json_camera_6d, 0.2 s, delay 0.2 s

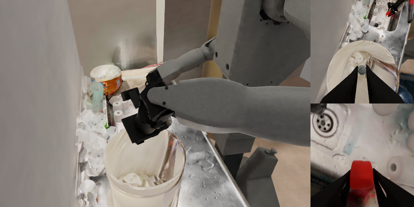R -56 40 1467, -22 90 39, -61 -44 66, 52. L -47 90 656, -26 45 85, 85 -31 42, 21. Base. Camera 909, 0 -81 -58
{"right": {"position": [-0.056, 0.040, 1.467], "rotation": [-0.759, 0.092, -0.644, -0.613, -0.435, 0.660], "gripper": 0.052}, "left": {"position": [-0.047, 0.090, 0.656], "rotation": [-0.455, -0.837, 0.304, 0.852, -0.310, 0.422], "gripper": 0.021}, "base": [0.000, 0.000, 0.000]}

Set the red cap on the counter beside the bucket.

{"right": {"position": [-0.065, -0.004, 1.423], "rotation": [-0.725, 0.001, -0.689, -0.615, -0.452, 0.647], "gripper": 0.012}, "left": {"position": [-0.047, 0.090, 0.656], "rotation": [-0.456, -0.837, 0.303, 0.852, -0.311, 0.422], "gripper": 0.000}, "base": [0.000, 0.000, 0.000]}
